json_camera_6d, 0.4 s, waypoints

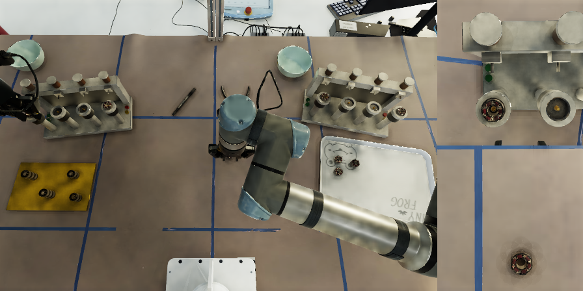R 39 39 778, 0 36 93, 100 1 -1, 39. L -558 -87 706, -1 36 93, 99 -10 5, 39. Camera 802, 0 -35 -93
{"right": {"position": [0.039, 0.039, 0.778], "rotation": [0.012, -0.934, 0.357, 1.000, 0.010, -0.006], "gripper": 0.039}, "left": {"position": [-0.558, -0.087, 0.706], "rotation": [-0.112, -0.929, 0.354, 0.994, -0.102, 0.049], "gripper": 0.039}}

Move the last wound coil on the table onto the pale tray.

{"right": {"position": [0.039, 0.040, 0.778], "rotation": [0.013, -0.934, 0.357, 1.000, 0.011, -0.007], "gripper": 0.039}, "left": {"position": [-0.590, -0.092, 0.705], "rotation": [-0.116, -0.928, 0.354, 0.993, -0.105, 0.049], "gripper": 0.040}}
